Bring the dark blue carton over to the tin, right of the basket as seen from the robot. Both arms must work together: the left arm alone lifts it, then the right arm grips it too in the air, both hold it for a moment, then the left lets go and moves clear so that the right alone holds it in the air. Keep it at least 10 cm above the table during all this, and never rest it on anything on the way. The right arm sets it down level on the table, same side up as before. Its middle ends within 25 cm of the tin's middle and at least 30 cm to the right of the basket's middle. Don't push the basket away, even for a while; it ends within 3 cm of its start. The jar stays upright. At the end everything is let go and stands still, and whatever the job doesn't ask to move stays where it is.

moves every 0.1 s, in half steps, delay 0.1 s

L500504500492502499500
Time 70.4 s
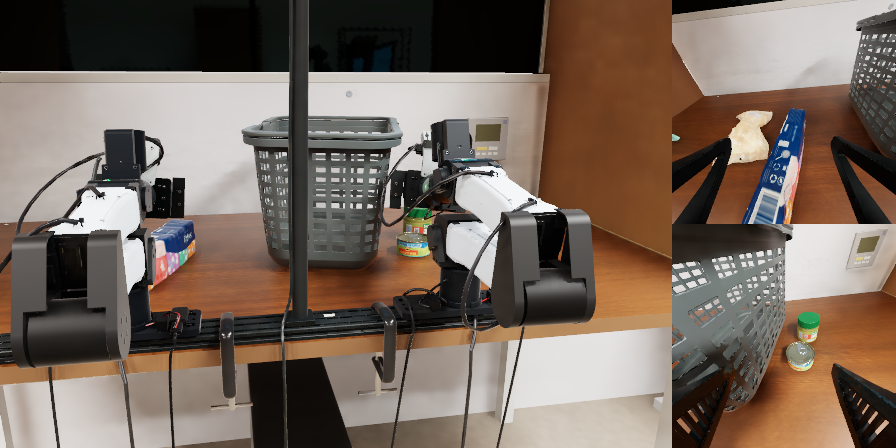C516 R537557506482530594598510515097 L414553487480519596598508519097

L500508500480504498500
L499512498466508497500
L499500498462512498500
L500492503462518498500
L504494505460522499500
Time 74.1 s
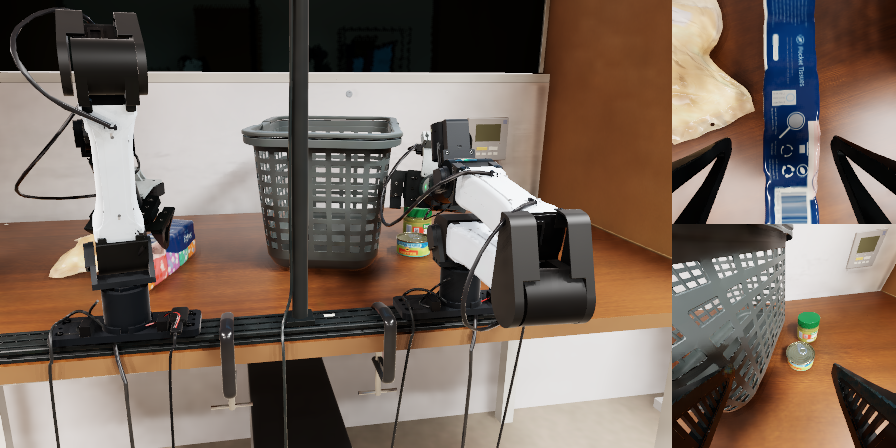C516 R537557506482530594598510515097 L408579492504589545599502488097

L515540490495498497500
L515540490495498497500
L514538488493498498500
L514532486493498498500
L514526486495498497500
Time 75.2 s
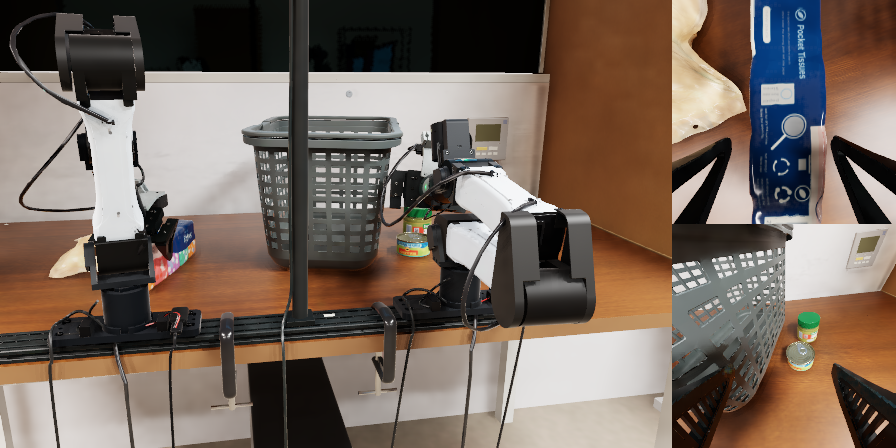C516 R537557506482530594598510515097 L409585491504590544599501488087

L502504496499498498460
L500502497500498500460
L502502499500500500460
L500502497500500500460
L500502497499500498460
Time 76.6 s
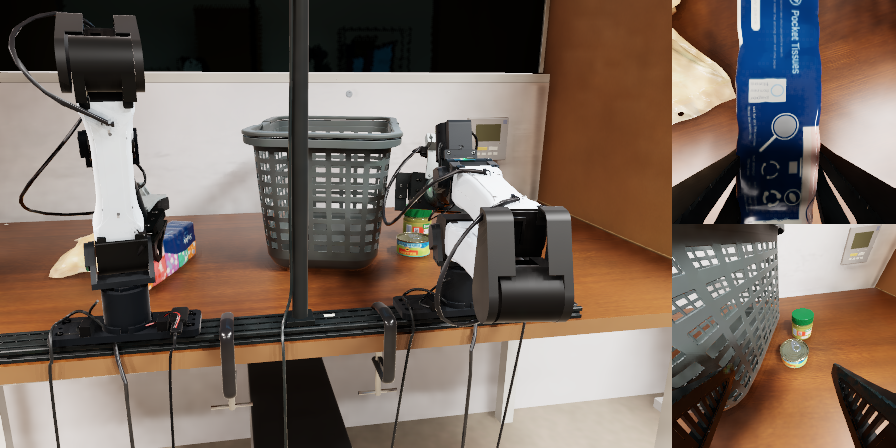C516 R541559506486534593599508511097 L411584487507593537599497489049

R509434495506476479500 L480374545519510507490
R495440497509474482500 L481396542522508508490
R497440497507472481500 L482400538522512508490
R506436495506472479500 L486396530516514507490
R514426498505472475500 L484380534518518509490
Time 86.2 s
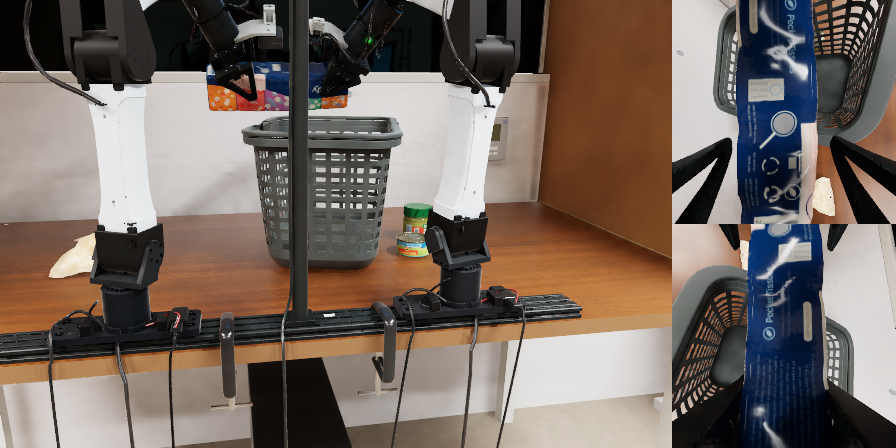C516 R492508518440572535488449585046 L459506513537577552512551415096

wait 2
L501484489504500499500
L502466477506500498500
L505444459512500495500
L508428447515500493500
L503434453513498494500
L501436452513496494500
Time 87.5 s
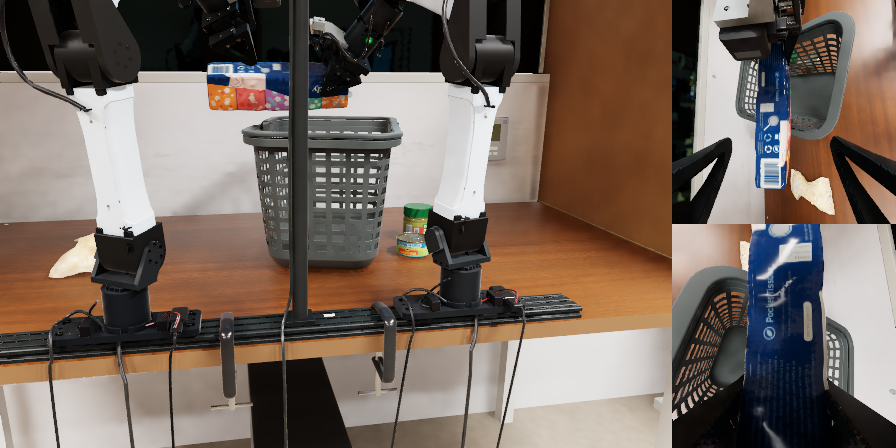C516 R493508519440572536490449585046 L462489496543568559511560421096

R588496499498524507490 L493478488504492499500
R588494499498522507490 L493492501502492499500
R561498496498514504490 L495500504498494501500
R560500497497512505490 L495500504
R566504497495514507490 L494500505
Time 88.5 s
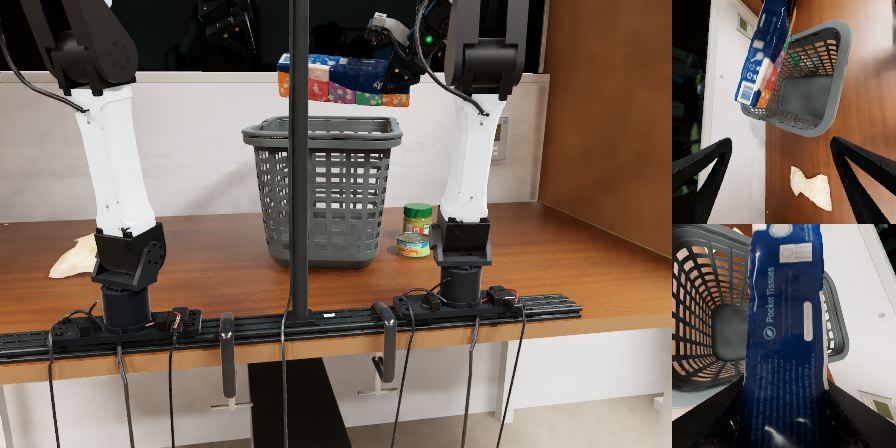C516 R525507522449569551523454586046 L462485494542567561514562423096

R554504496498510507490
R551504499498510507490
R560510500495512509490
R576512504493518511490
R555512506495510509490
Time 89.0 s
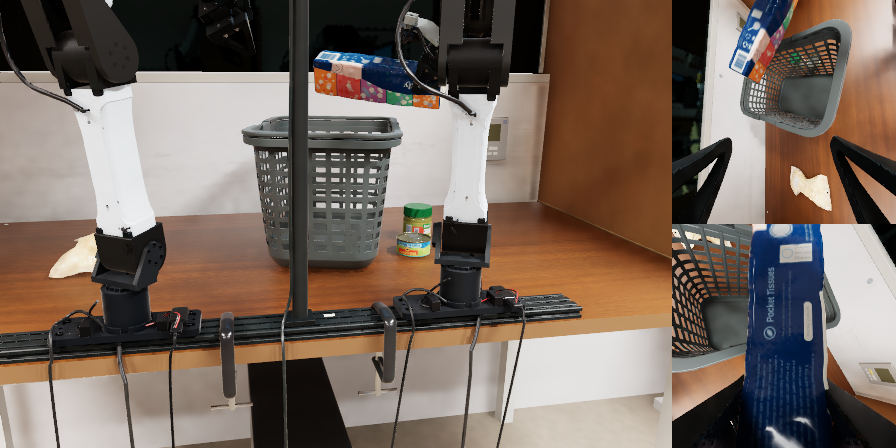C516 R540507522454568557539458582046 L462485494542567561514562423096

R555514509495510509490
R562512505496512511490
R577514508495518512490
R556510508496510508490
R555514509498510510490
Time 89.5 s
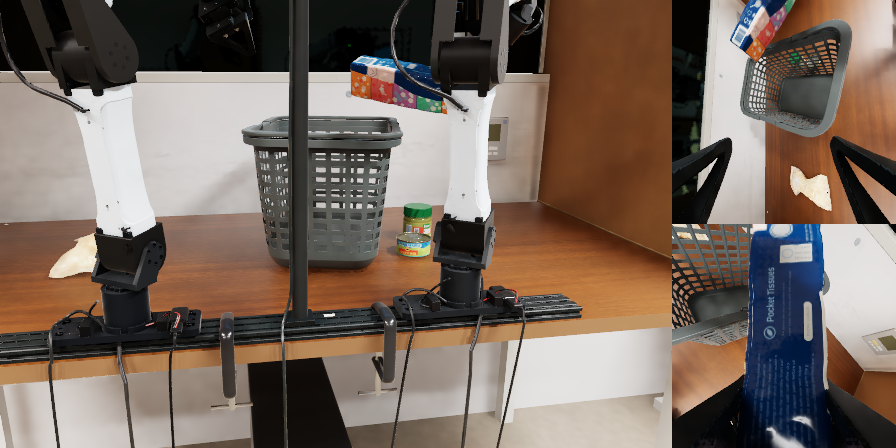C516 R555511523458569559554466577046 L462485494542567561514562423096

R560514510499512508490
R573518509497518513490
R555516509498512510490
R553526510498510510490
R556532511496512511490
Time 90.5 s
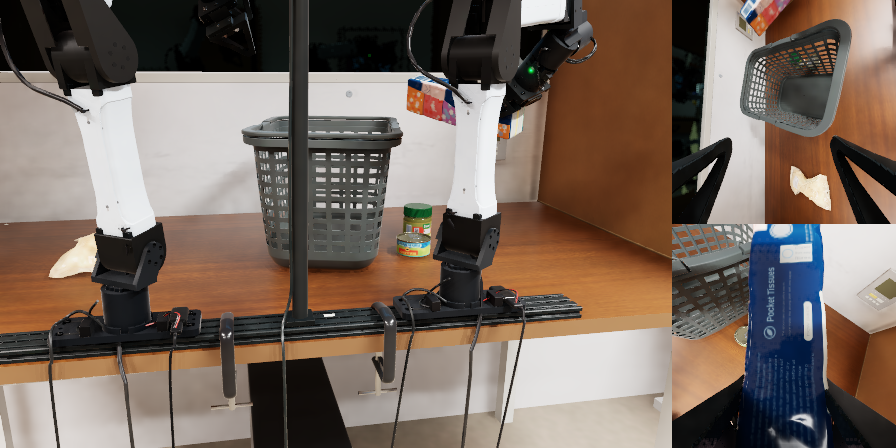C516 R579522526465569563573478565046 L462485494542567561514562423096

R542564504487514513490
R537568500485512510490
R535574502484512508490
R540590501482514510490
R531576497482512510490
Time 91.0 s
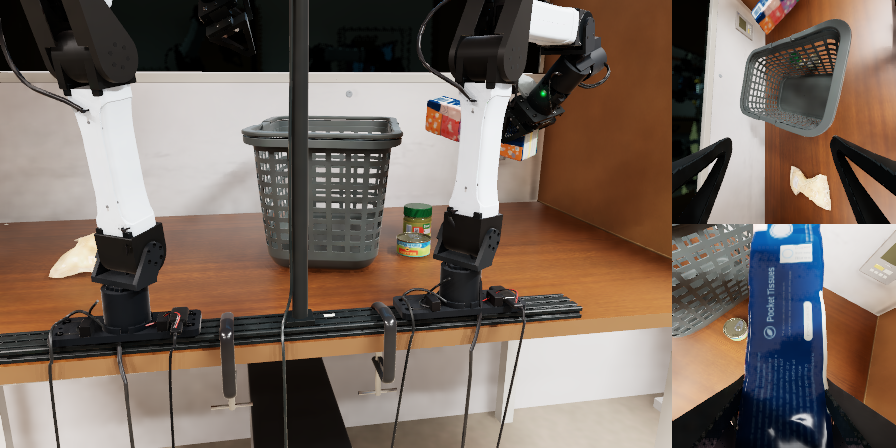C516 R587534528468571562579484559046 L462485494542567561514562423096

R526578497482510510490
R526580499484510506490
R527596498482510507490
R520582493482508507490
R516582492482508507490
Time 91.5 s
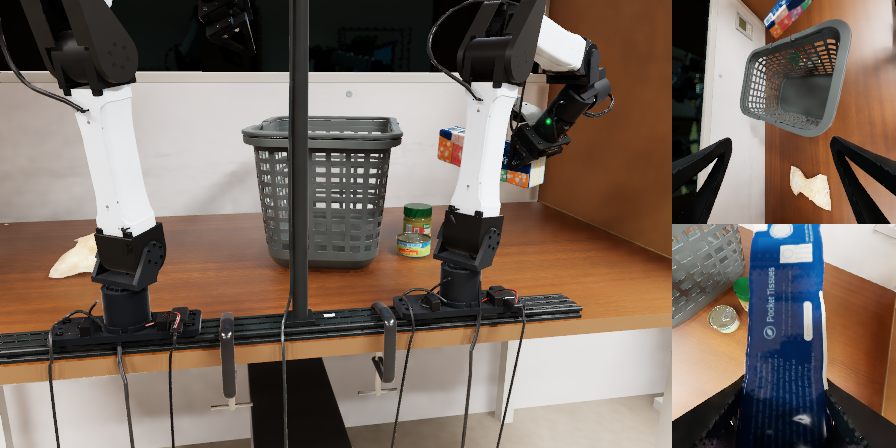C516 R593548529469576558583492555046 L462485494542567561514562423096

R518584493484508503490
R518598493483508504490
R511584491483506504490
R508584491483504504490
R508586494486504502490
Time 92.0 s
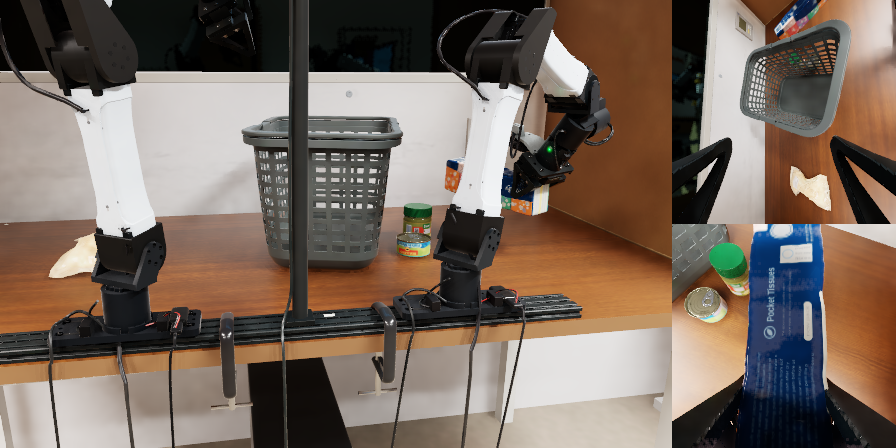C516 R596562529472580553585496552046 L462485494542567561514562423096

R506596492485504504490
R501584489485502504490
R498574488488502505490
R498562491491500502490
R495560491491500505490
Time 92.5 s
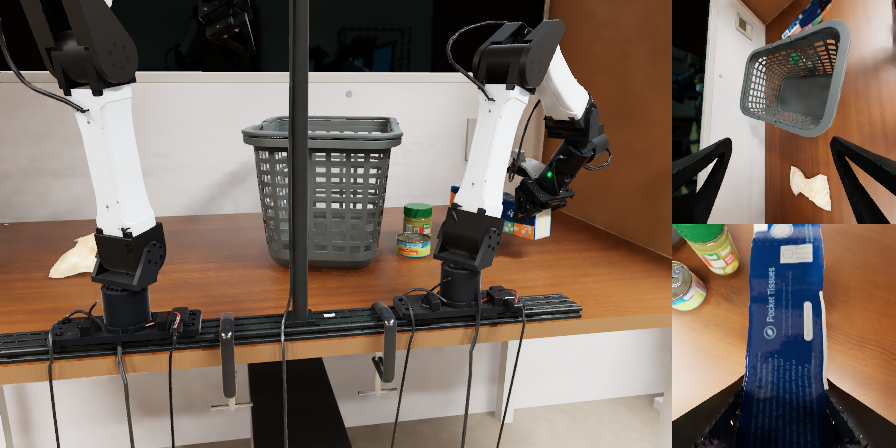C516 R598576529474582550587497550046 L462485494542567561514562423096

R494558492491500505490
R494550492493500504490
R494544490493500504490
R492538491493498504490
R494538492494498505490
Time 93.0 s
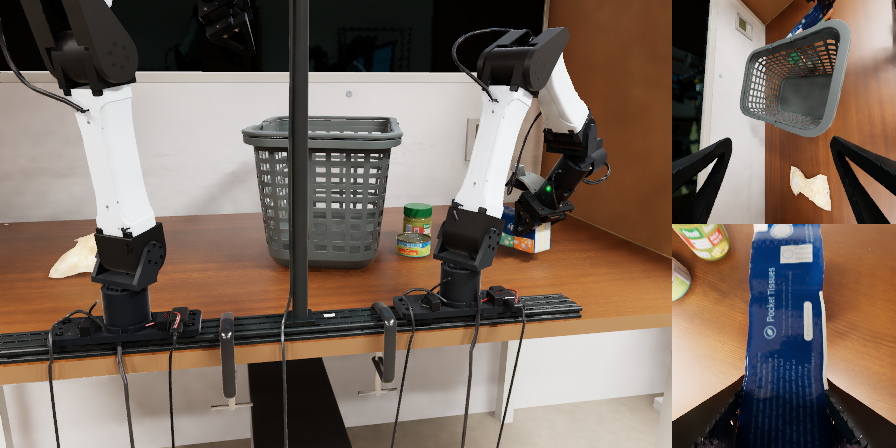C516 R599583528474583549587498549046 L462485494542567561514562423096

R494538492495498504490
R492540491495498504490
R491534492494498505490
R491526492494498505490
R492522491494498502490
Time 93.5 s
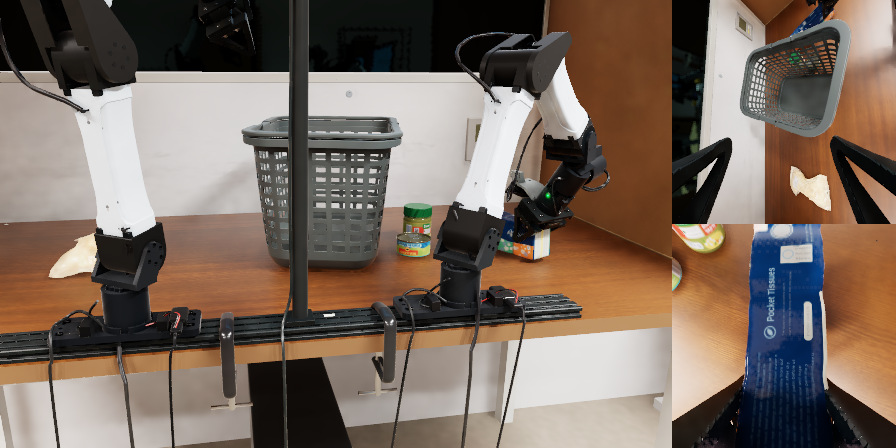C516 R599586529474583549587498549046 L462485494542567561514562423096

R494522492494498502490
R492522491494498502490
R492522491494498502490
R494520490494498502490
R495520491494498502490
R497516490
R499512490
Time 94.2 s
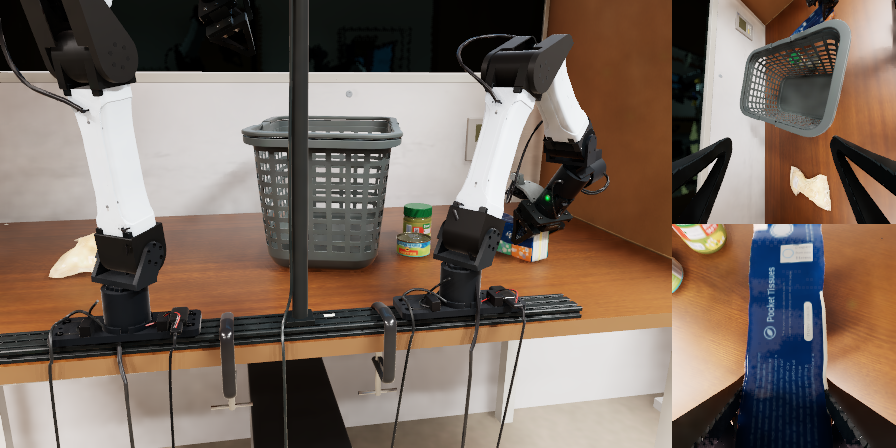C516 R598587529472583549587500549046 L462485494542567561514562423096

R501510492
R499508493
R499508493
R499506493
R500506494
R500506494
R502506496
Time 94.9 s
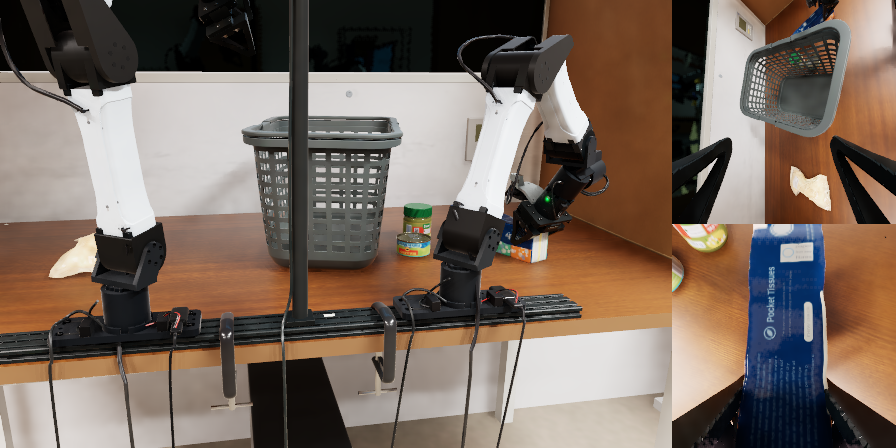C516 R598587529472583549587500550046 L462485494542567561514562423096

R502506496496502498540
R502506496496502498540
R500502497499502498540
R500482513508500501513
R500474518513500503507
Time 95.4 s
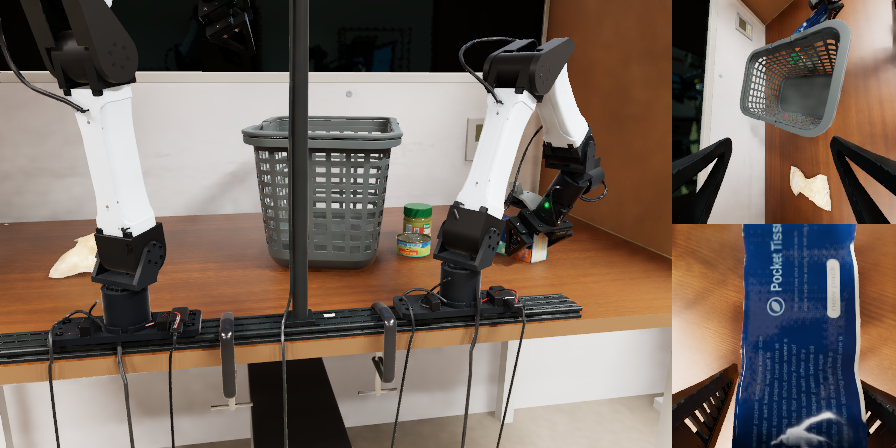C516 R598592525474587543587502549092 L462485494542567561514562423096

R500474518513500503500
R500476518511500501500
R503478516508500501500
R505480512507500499500
R511456504506500498500
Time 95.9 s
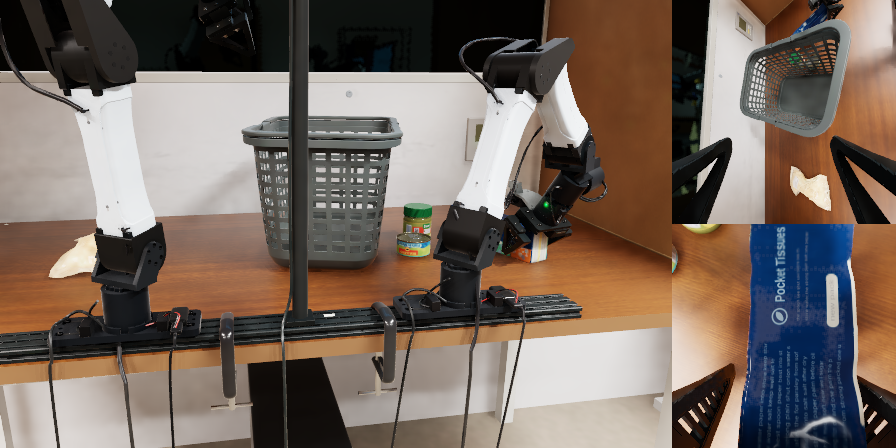C516 R597591526471585545587503550096 L462485494542567561514562423096

R516434494
R527398485505500493500
R536378478506500492500
R541378474508500491500
R541384474508500491500
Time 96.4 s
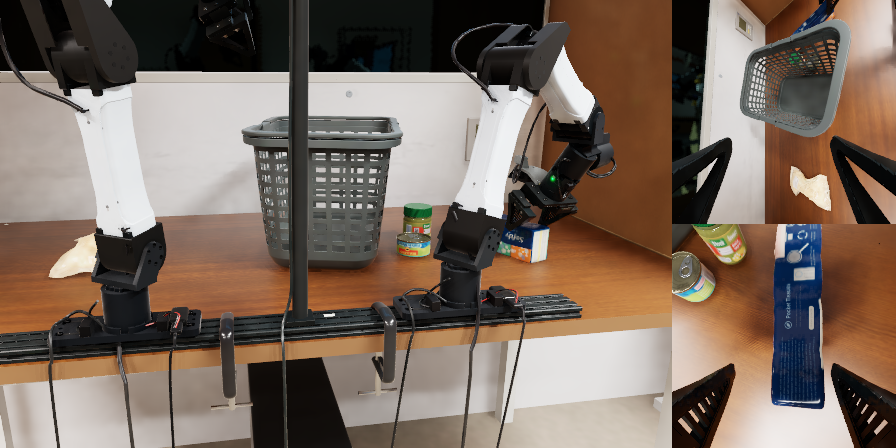C516 R598575523470584545587505549096 L462485494542567561514562423096

R528428484505498491500
R522466495505498491500
R510492497
R509498495
R509496495
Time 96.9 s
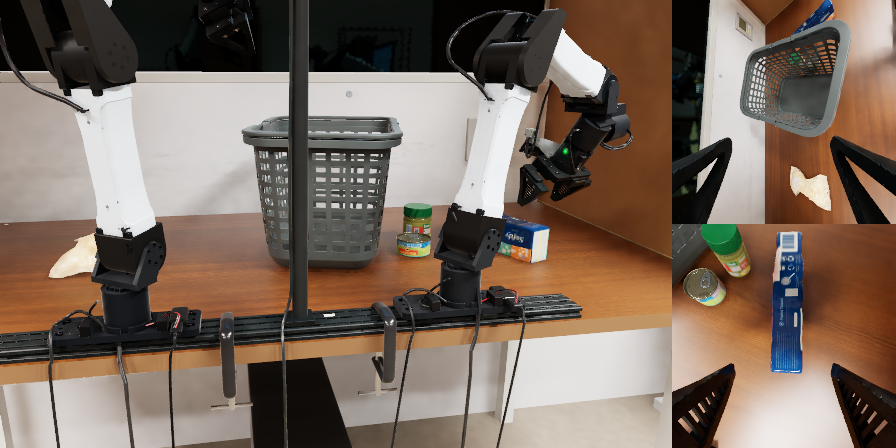C516 R601563521472584547587501550096 L462485494542567561514562423096

R509498495
R507498496
R506498498
R504498499
R504500499
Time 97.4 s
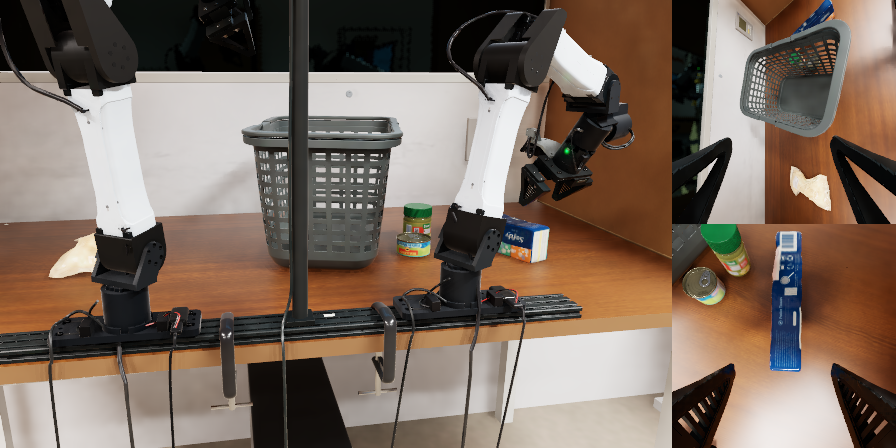C516 R602563521473584548587500550096 L462485494542567561514562423096

hold
hold
hold
hold
hold
hold
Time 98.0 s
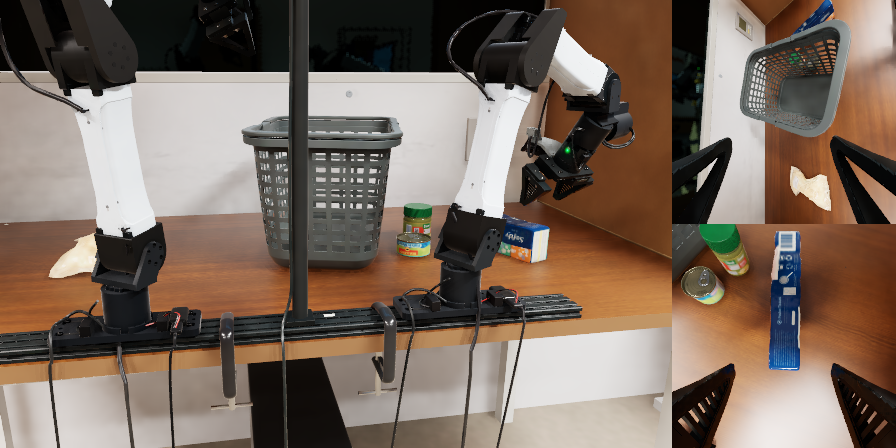C516 R603563521473584547587499550096 L462485494542567561514562423096

hold
hold
hold
hold
hold
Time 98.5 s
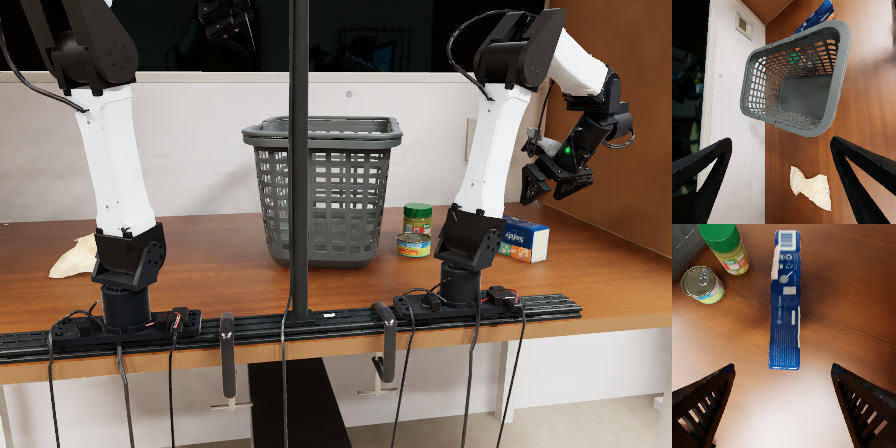C516 R603563520473584547587499550096 L462485494542567561514562423096

hold
hold
hold
hold
hold
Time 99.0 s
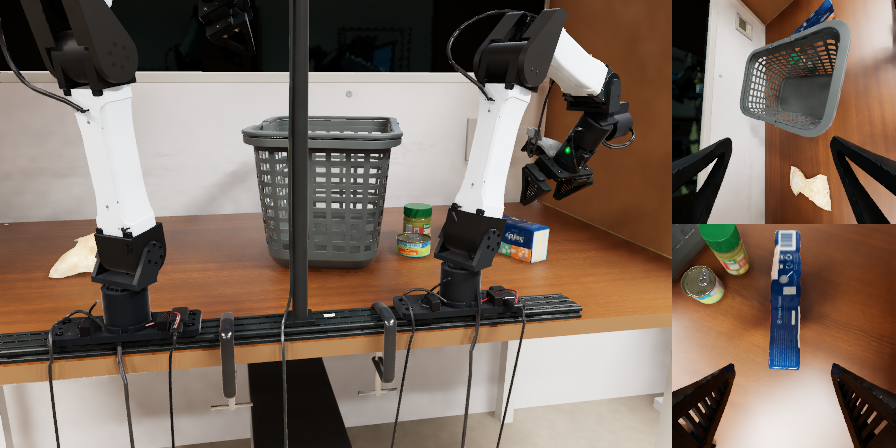C516 R603563520473584547587499550096 L462485494542567561514562423096

done
